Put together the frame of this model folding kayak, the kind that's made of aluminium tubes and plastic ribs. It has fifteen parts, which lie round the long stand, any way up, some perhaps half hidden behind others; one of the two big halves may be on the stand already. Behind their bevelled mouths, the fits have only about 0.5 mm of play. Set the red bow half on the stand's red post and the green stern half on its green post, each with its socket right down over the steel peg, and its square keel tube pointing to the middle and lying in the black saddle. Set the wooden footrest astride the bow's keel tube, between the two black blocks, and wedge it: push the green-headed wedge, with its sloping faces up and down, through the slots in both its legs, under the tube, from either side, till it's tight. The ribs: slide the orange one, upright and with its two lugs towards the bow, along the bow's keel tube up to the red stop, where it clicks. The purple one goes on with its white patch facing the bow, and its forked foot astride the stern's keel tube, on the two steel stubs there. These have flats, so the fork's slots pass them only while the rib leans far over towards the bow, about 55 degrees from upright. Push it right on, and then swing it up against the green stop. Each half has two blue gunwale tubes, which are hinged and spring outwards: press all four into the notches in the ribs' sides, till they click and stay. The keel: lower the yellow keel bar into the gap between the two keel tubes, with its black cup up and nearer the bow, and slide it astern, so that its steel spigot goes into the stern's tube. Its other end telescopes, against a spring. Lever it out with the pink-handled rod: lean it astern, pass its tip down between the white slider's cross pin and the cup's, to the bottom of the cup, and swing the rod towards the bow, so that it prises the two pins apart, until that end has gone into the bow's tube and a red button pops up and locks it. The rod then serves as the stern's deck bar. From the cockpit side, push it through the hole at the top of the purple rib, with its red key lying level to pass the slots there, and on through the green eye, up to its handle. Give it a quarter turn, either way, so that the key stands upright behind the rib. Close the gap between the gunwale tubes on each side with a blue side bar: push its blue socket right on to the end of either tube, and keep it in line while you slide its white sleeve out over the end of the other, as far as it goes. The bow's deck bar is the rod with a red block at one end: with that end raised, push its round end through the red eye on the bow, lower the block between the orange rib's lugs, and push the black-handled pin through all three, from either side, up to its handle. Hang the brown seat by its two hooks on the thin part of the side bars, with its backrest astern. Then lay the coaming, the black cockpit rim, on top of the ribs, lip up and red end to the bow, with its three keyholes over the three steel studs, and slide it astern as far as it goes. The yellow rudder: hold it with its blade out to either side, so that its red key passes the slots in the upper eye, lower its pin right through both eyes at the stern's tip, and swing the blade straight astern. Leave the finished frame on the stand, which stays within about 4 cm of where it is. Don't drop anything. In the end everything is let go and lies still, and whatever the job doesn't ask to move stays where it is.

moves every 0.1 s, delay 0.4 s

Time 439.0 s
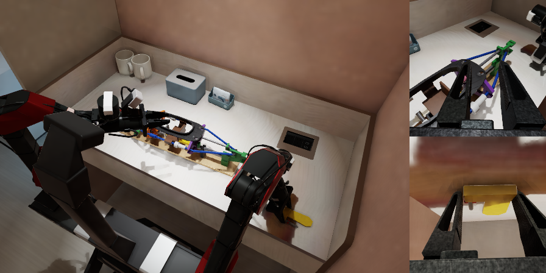C549 R566715357540588475552500585047 L472656409595513528529493405024

R497475508506502499490
R496472513510503498490
R492474519514505499490
R489477522516507499490
R487479524518507499490
R486479525519507499490
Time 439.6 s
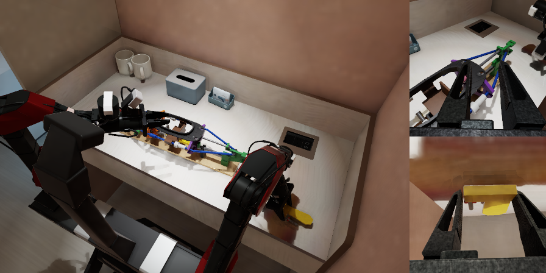C549 R565708358539590478555496583047 L472656409595513528529493405024

R486476525519507500490
R485475525519506501490
R483474523519506502490
R482474522518506503490
R481472522518506504490
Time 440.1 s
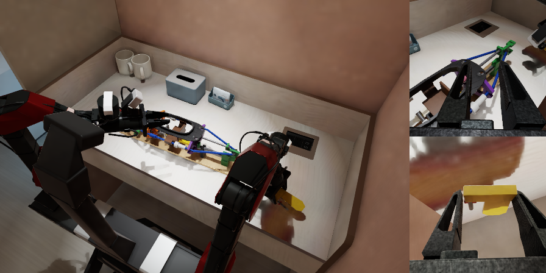C549 R558699369536593500567474570047 L472656409595513528529493405024

R480472521518506505490
R479472521518505506490
R478473521518505506490
R477474522517505508490
R476475523517504509490
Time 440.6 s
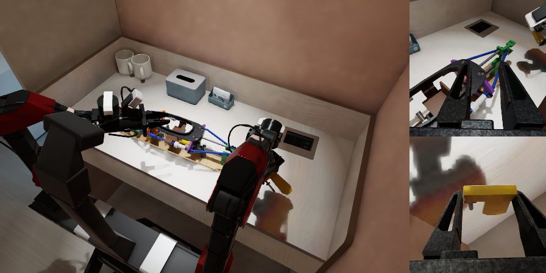C549 R549689380530593524578462550047 L472656409595513528529493405024

R476476523516504510490
R475476522515504511490
R474474521515503512490
R473473519514502512490
R483481511509501506490
